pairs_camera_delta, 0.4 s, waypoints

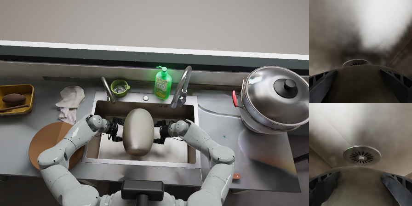R -14 192 1371, -71 20 67, -11 91 -39, 79. L -184 183 1367, 61 29 74, -4 -92 39, 79. Camera 1193, 1 -46 -89

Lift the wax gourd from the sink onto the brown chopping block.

R: position x=-24 y=-25 z=-38 rotation rx=+1.0 ry=-3.9 rz=+0.6 | L: position x=+26 y=-18 z=-35 rotation rx=+1.0 ry=+3.0 rz=+0.3
